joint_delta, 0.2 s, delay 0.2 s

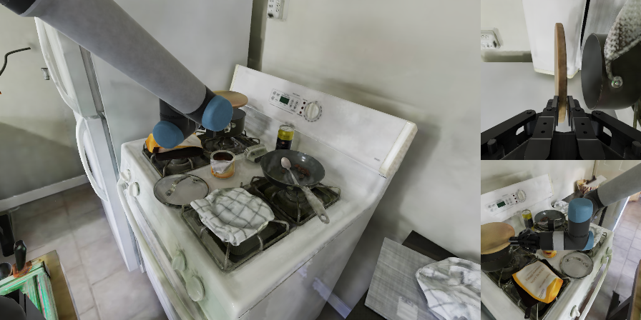R joints -172 -63 104 -37 63 -92, 661 344 187, 82 57 -6, -4 -3 -100, 11. Camera 221 -357 492, 55 64 -54, 78 -62 7

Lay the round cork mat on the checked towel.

R509313737428720519489
